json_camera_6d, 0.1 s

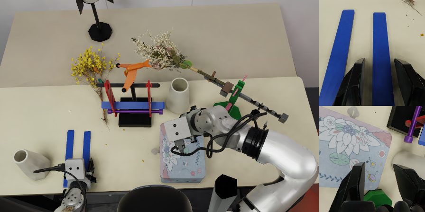R 62 61 767, -34 20 92, -27 -96 11, 33. L -236 173 874, -6 -54 84, 100 -6 3, 34. Camera 864, -1 -46 -89
{"right": {"position": [0.062, 0.061, 0.767], "rotation": [-0.901, 0.206, -0.382, -0.267, -0.957, 0.114], "gripper": 0.033}, "left": {"position": [-0.236, 0.173, 0.874], "rotation": [-0.034, -0.838, -0.545, 0.998, -0.062, 0.033], "gripper": 0.034}}

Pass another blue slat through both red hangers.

{"right": {"position": [0.062, 0.061, 0.767], "rotation": [-0.901, 0.206, -0.382, -0.267, -0.957, 0.114], "gripper": 0.033}, "left": {"position": [-0.234, 0.175, 0.875], "rotation": [-0.037, -0.840, -0.542, 0.998, -0.061, 0.025], "gripper": 0.034}}
